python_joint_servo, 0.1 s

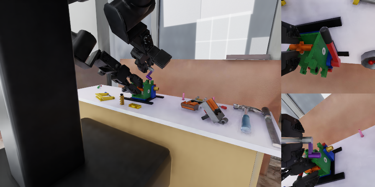R joints 40 -35 38 -127 -134 -29 11, 237 -84 184, 81 31 -49, -58 40 -71, 13. L joints 18 15 -58 -93 110 -40 -1, 239 -32 70, 74 -29 -61, 63 -2 77, 16. Camera -368 -459 231, 80 55 -25, 57 -82 0
right.servo_j([0.689, -0.604, 0.669, -2.214, -2.339, -0.500, 0.195])
right.gripper.move(0.013)
left.servo_j([0.320, 0.259, -1.007, -1.626, 1.924, -0.692, -0.010])
left.gripper.move(0.016)

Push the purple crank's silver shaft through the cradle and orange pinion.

right.gripper.move(0.000)
left.servo_j([0.294, 0.231, -1.039, -1.600, 1.972, -0.761, -0.038])
left.gripper.move(0.000)
